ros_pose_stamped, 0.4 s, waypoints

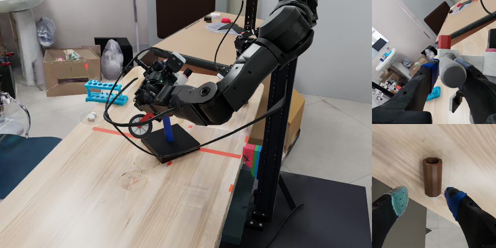R 163 -304 56, -1 1 -100, 69 -73 -2, 41. L 340 19 283, 15 -99 -2, -76 -10 -64, 15. Camera -55 1004 776, 27 -79 -55, -95 -32 0
right_pose: {position: {x: 0.1635, y: -0.3041, z: 0.0556}, orientation: {x: -0.929, y: -0.370, z: 0.003, w: 0.009}}
right_gripper: {position: 0.0406}
left_pose: {position: {x: 0.3403, y: 0.0192, z: 0.2831}, orientation: {x: 0.351, y: -0.623, z: 0.655, w: 0.245}}
left_gripper: {position: 0.0148}

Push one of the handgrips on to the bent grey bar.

right_pose: {position: {x: 0.1717, y: -0.3114, z: 0.0341}, orientation: {x: -0.927, y: -0.374, z: 0.004, w: -0.002}}
left_pose: {position: {x: 0.3404, y: 0.0192, z: 0.2830}, orientation: {x: 0.351, y: -0.623, z: 0.655, w: 0.245}}
left_gripper: {position: 0.0000}
